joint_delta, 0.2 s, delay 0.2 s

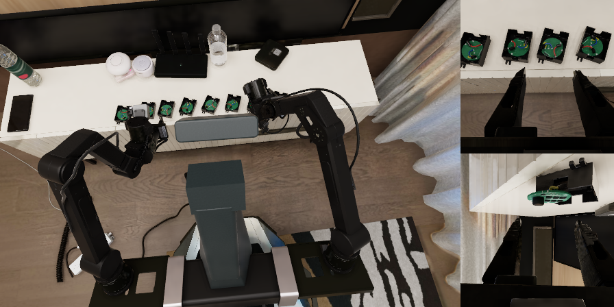R joints 26 121 -86 2 -60 -122, 479 -242 213, 46 -58 -67, 78 62 1, 50. L joints -25 101 -34 -61 25 -3, 427 213 262, 82 0 -57, 0 -100 0, 50. Camera 33 -22 1073, 30 -1 -95, -9 -100 -1

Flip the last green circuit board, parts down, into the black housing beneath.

R483528506450511480499 L500500500500500500499
